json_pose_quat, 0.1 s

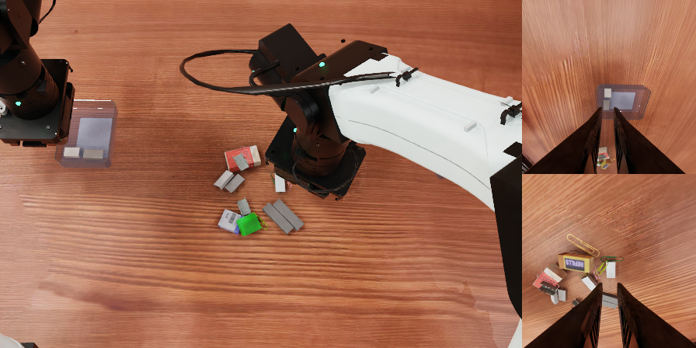R 280 -46 35, 3 4 -100, -45 -89 -5, 22. L 325 269 67, 1 0 -100, 100 2 1, 19. Camera 12 15 701, 38 0 -92, 2 -100 1
{"right": {"position": [0.280, -0.046, 0.035], "rotation": [0.022, -0.972, 0.233, -0.011], "gripper": 0.022}, "left": {"position": [0.325, 0.269, 0.067], "rotation": [0.004, 0.701, 0.713, 0.003], "gripper": 0.019}}

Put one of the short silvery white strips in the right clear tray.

{"right": {"position": [0.277, -0.048, 0.016], "rotation": [0.005, -0.974, 0.229, 0.004], "gripper": 0.020}, "left": {"rotation": [0.003, 0.701, 0.713, 0.002], "gripper": 0.018}}
